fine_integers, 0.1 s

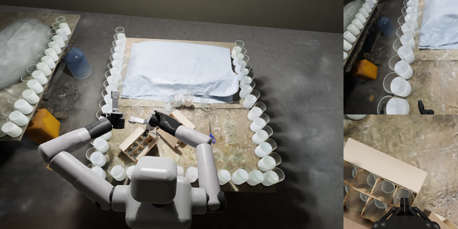R 474 152 101, 9 34 -94, 97 -25 0, 0. L 513 358 285, 55 43 -71, 24 -90 -37, 70. Camera -105 -32 1320, 52 -1 -85, 3 -100 2
47417,15211,10093,-22880,-17697,-4158,0,51322,35759,28485,-25607,-1522,-8602,7006

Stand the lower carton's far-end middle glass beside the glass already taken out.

47304,15119,8386,-22943,-17754,-4091,0,51313,35771,28478,-25604,-1524,-8601,7032
